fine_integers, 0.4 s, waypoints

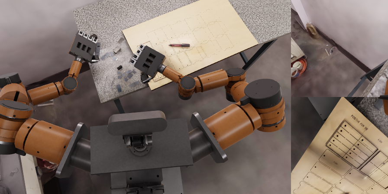R 390 -33 107, 13 -3 -99, -96 -27 -11, 48, tips -96 -75 148, -102 -123 151, -78 -140 150, -37 -90 44, -19 -109 35. L 596 296 18, 24 31 -92, 93 20 31, 42, tips -92 79 143, -99 119 151, -74 136 149, -37 90 43, -19 109 34. Camera -159 -22 1264, 31 -1 -95, -9 -100 -1
38981,-3295,10690,-24615,18649,-1873,4754,-9621,-7482,14822,-10231,-12293,15116,-7775,-14032,14968,-3676,-9011,4359,-1890,-10885,3505,59572,29594,1767,-18768,-24326,-6295,4248,-9210,7943,14318,-9855,11911,15079,-7413,13638,14936,-3681,9049,4262,-1871,10918,3417

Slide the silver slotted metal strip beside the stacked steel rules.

38979,-3285,10692,-24622,18643,-1875,4604,-9624,-7482,14823,-10232,-12295,15116,-7780,-14039,14969,-3709,-9038,4317,-1884,-10889,3532,61957,30320,1772,-18744,-24321,-6324,4222,-9233,7930,14335,-9884,11946,15082,-7439,13638,14854,-3681,9055,4274,-1868,10918,3427
